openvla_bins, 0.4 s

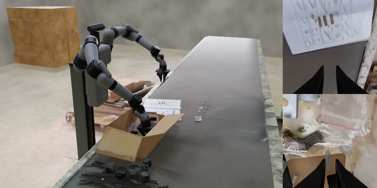R 46 267 1655, 19 93 33, 89 -2 -46, 15. L 168 -103 2218, 0 94 34, -95 -11 30, 18. Camera 839, 0 -94 -34

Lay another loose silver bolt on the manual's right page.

128 130 128 128 128 130 0 128 128 128 128 128 128 55
